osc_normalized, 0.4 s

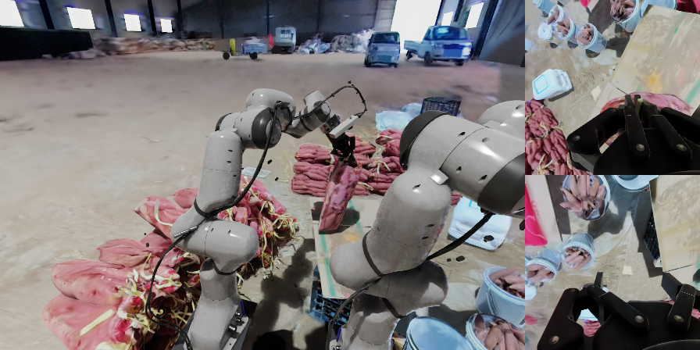R 375 -631 348, 34 -7 -94, 20 98 -1, 89. L 641 -147 410, -1 -61 -79, -60 64 -48, 10. Camera -520 -73 883, 86 25 -45, 28 -96 0

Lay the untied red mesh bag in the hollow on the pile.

[0.000, 0.000, 0.000, 0.000, 0.000, 0.000, -0.99, -0.008, 0.016, 0.228, -0.017, -0.024, 0.168, 1.00]
